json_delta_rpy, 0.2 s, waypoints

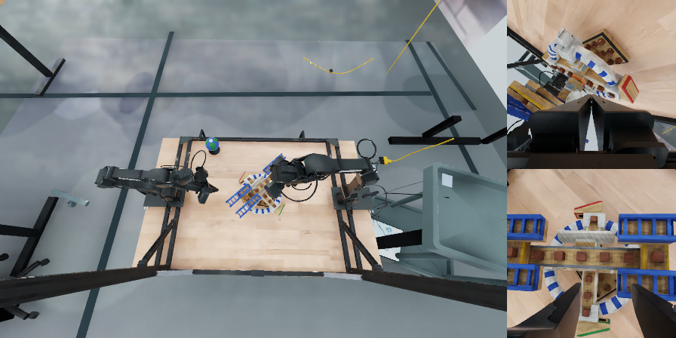R 6 -69 290, 26 40 -88, 72 -69 -10, 36. L -5 206 170, -1 -82 -57, 77 36 -53, 0. Camera -290 22 1046, 41 1 -91, 2 -100 0

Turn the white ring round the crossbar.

{"right": {"position": {"x": 3.1, "y": -30.9, "z": 14.8}, "rotation": {"roll": 1.9, "pitch": 2.9, "yaw": 1.9}, "grip": 0.46}, "left": {"position": {"x": 0.0, "y": 0.0, "z": -0.1}}}
